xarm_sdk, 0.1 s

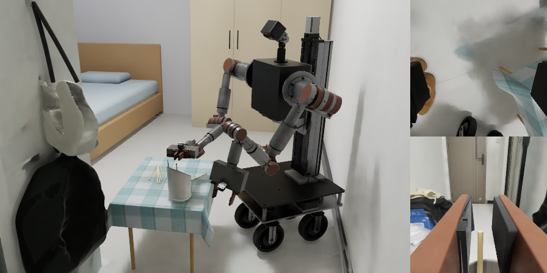R 565 131 235, 52 85 12, 85 -52 -1, 14. L 460 444 160, 24 0 -97, 60 -78 15, 72. Camera 988 1678 923, -32 -88 -34, -94 34 0
right.set_servo_cartesian([564.9, 131.3, 234.7, -6.0, -82.8, -115.5])
right.set_gripper_position(162)
left.set_servo_cartesian([460.2, 444.2, 159.7, 171.1, -11.0, 39.4])
left.set_gripper_position(849)

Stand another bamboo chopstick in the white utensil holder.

right.set_servo_cartesian([564.1, 132.0, 233.0, -2.2, -83.2, -119.0])
right.set_gripper_position(224)
left.set_servo_cartesian([460.1, 444.4, 159.7, 171.1, -11.1, 39.4])
